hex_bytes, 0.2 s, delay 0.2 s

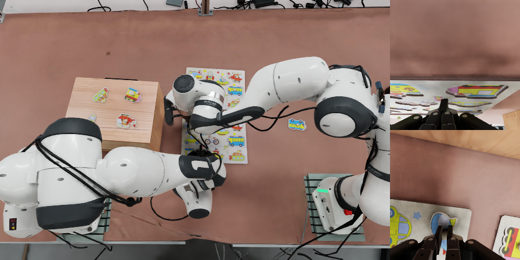R -44 1016 377, 0 100 0, -10 0 99, 12. L 6 1021 254, 2 62 78, -100 1 1, 0. Camera 1041, -2 95 31, 100 2 0

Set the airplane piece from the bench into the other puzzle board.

8007FF811800800800FFF7F98007FD800800800FFF
